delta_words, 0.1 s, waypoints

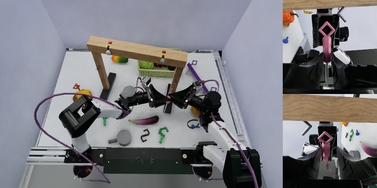R 158 727 418, -82 5 57, 7 100 2, 36. L 134 722 395, 98 -8 20, -7 -100 -4, 18. Camera 944, 1 86 51, 100 -1 0

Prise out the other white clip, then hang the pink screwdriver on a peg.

R left 1 up 11 away 5 tipaway 1 cw 1 close 1 L right 0 tipright 1 close 15
